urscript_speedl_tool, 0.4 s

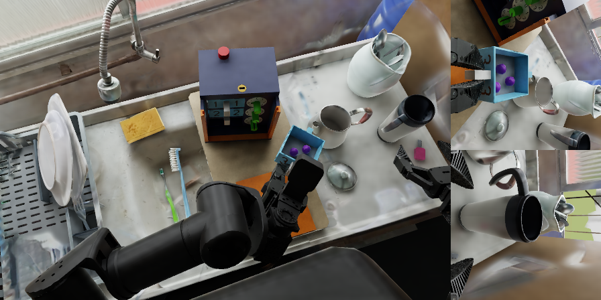R 487 780 319, -8 42 91, 99 -4 11, 95. L 153 729 221, 30 69 66, 88 8 -47, 14. Camera 874, 0 94 35, 100 0 0

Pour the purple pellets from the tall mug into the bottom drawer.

speedl(in_tool([-0.027, -0.014, 0.029, 0.00, 0.27, 0.02]), a=5) # right
rq_move(1) # right
speedl(in_tool([0.000, 0.002, -0.001, 0.00, 0.00, 0.00]), a=5) # left
rq_move(255) # left
